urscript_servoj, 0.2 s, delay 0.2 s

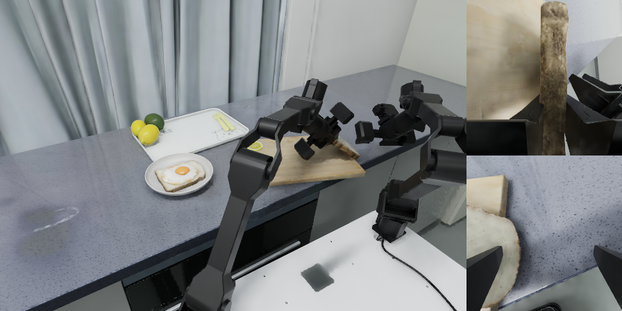R joints -46 53 44 -48 -22 -16, 209 -410 49, 62 -10 -78, -35 -92 -16, 85. L joints -60 129 118 -30 22 -57, 246 -277 80, 3 -79 -61, -24 -60 77, 11. Camera -288 383 545, 72 -41 -55, -49 -87 0
servoj([-0.8032, 0.9318, 0.7593, -0.8345, -0.3831, -0.2716]) # right
rq_move(2) # right
servoj([-1.0465, 2.2442, 2.0573, -0.5264, 0.3767, -1.0033]) # left
rq_move(223) # left

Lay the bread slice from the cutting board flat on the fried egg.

servoj([-0.7248, 0.9198, 1.1777, -1.0902, -0.3658, -0.0703]) # right
servoj([-1.0365, 2.1102, 1.9965, -0.5386, 0.3513, -1.0080]) # left
rq_move(224) # left
